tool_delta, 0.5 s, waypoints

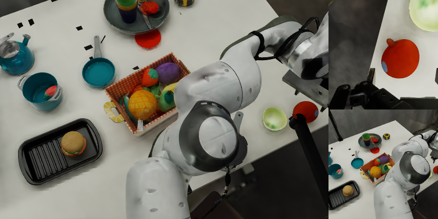R 452 945 451, 13 98 -15, -66 20 73, 88. Camera 1040, 0 91 41, 100 0 0

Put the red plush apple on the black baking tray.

R501500565500500500499
